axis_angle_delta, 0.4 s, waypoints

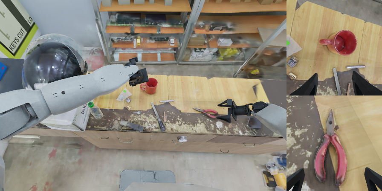R 516 -428 54, 22 67 -71, 95 -31 0, 86. L 627 73 231, 45 -20 -87, 15 -94 29, 49. Base. Head 0 62. Camera 162 62 892, 48 0 -88, 2 -100 1

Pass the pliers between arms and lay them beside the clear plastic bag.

right position: -0.1 0.0 -0.8; rotation: -0.08 1.00 0.03 0.2; gripper: 8.6
left position: 0.0 0.0 0.0; gripper: 5.0
base: 0.0 0.0 0.0
